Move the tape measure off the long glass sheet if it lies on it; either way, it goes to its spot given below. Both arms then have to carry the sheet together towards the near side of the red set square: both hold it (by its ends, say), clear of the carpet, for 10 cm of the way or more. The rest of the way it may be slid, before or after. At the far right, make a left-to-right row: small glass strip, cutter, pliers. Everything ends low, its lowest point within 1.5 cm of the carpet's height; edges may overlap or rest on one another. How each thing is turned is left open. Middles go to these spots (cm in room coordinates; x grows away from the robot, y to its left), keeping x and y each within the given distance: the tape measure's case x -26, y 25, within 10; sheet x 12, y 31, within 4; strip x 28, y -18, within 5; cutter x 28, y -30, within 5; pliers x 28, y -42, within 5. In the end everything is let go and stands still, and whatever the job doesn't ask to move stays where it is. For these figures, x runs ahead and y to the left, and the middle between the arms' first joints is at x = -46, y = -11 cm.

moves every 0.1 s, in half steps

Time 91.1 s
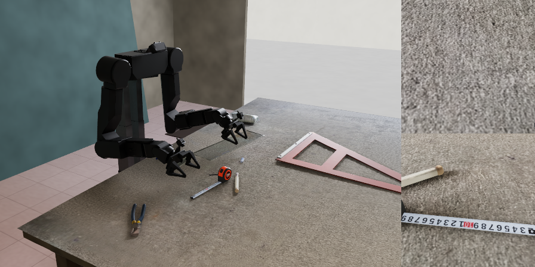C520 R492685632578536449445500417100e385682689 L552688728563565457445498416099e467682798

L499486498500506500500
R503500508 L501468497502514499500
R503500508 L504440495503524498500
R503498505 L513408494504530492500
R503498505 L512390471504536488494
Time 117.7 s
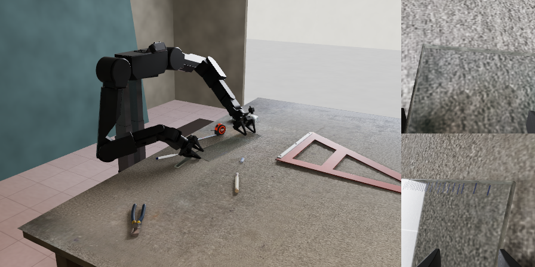C520 R502698706581558510467558426039e394680674 L569698783550567445435488425087e513611853

R506480534506492494500 L441504441488514511500
R506480534506492494500 L443504440487514509500
R506482534507492496500 L457516461493510507500
R506480534507492496500 L472526483500506507500
R506480534506492494500 L483532499502502506500
R506480534506492494500 L493536514503498505500
R506482534505492497500 L492534513505496504500
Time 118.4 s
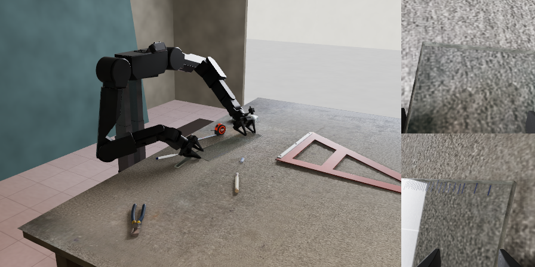C520 R502698706581558511468559426039e394680674 L570699784550568446435488425086e513611853

R505482533505494497500 L488532508503498505500
R507480532504494495500 L476530492500502507500
R507480532504494495500 L468528481498504508500
R507480532504494495500 L468528481498504508500
R507480532504494495500 L461526473497506509500
R507480532504494495500 L456524467494508509500
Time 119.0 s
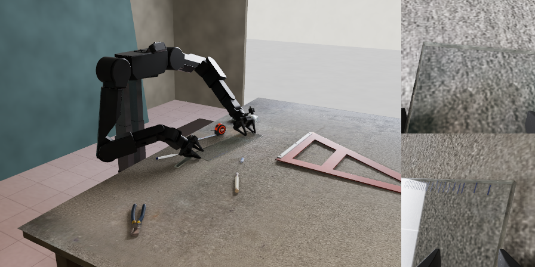C520 R502698706581558510468559426039e394680674 L570699784550568446435488425086e513611853

R506482530504494495500 L452522460492508510500
R506482530504494495500 L448522458492510510500
R507482532504494495500 L447522456491510511500
R506482530504494495500 L443520451491510511500
R506482530505494497500 L441518448489512512500
R506482530504494495500 L438516443489514512500
R506482530504494495500 L436514440489514512500
R506482530504492495500 L437514441489514512500
R506482530504492495500 L436514440489514512500
R506482530504494495500 L436514440487514513500
R506482530504494495500 L436514440489514512500
R506482530504492495500 L437514441488514511500
R506482530504492495500 L436514440488514511500
R506482530504494495500 L436516440489514512500
R506482530504494495500 L437514441489514512500
R512470536506492494500 L433506429484516513500
R519458543506490494500 L431500418482518512500
R519452543506490491500 L433494417482518509500
R521446546507490488500 L436488418482518509500
R522430543507490486500 L437470417479518509500
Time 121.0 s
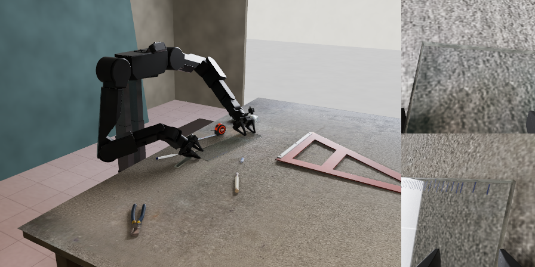C520 R501698706579561510465558426039e395680674 L569699783549568445434487426087e513611853

R524412544505488482500 L442452416480518506500
R525398545506488479500 L443438422482518505500
R528386546506488477500 L443434425482518505500
R538386549508486476500 L450442432483516507500
R547392553506486477500 L455452439483516507500
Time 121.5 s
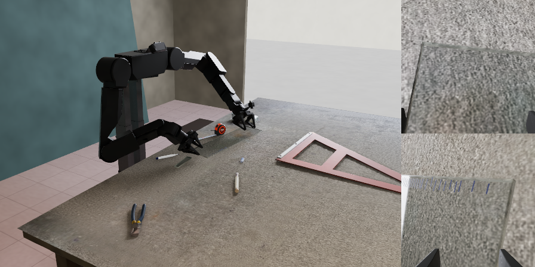C520 R501692705577563509464556426040e399680672 L569690782548567444434486426087e513604855

R564404560506484477500 L472468447484514506500
R579412568508482476500 L486478454484512506500
R589426575510480479500 L501486458484510506500
R592434580509478482500 L509488460483508504500
R595432581509478482500 L517484453481508501500
